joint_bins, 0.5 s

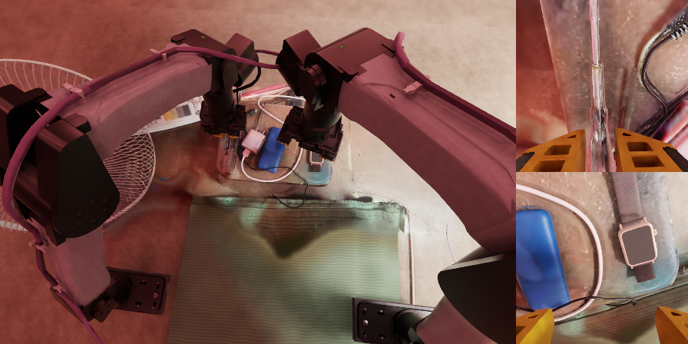R joints 35 124 109 -75 0 51, 344 -71 85, -1 -1 -100, -28 -96 1, 64. L joints -27 132 107 -68 0 -29, 387 116 25, -4 3 -100, 3 -100 -3, 15. Camera 153 1 544, 26 5 -96, 11 -99 -3

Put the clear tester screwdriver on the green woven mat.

128 128 128 128 128 128 176 111 88 71 143 129 132 29
